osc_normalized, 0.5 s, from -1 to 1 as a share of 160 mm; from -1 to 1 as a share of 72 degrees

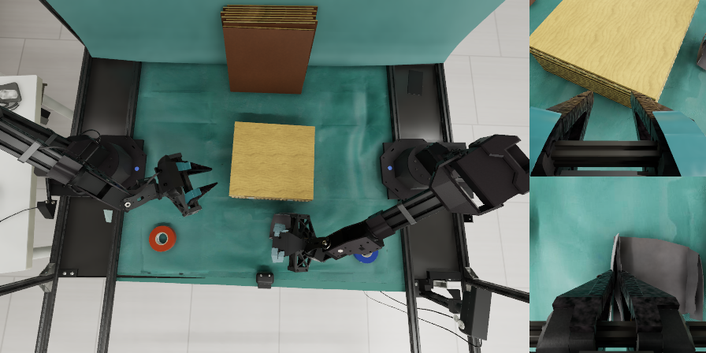R -216 -58 19, 3 47 -88, 100 -6 0, 3. L -49 144 134, 34 -79 -51, -92 -39 -2, 37. Camera -162 16 794, 17 -2 -98, 0 -100 2

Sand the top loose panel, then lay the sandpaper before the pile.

[0.017, -0.102, 0.608, -0.001, 0.025, -0.079, 1.00, -0.032, -0.251, -0.124, 0.000, 0.003, 0.093, -0.21]
